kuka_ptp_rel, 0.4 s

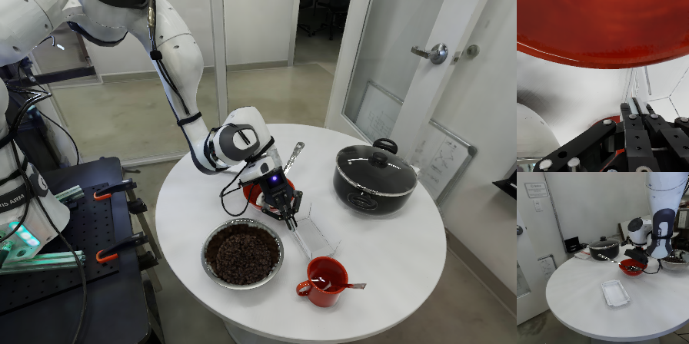R joints 41 68 -46 -117 -6 172 122, 577 -184 53, 14 -65 -75, 97 -5 23, 3. Camera 260 -578 658, 36 68 -64, 90 -44 3

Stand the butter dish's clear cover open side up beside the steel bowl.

PTP_REL {A1 0.17, A2 0.13, A3 -0.12, A4 -0.28, A5 0.04, A6 0.61, A7 -0.02}
GRIP(30.3)
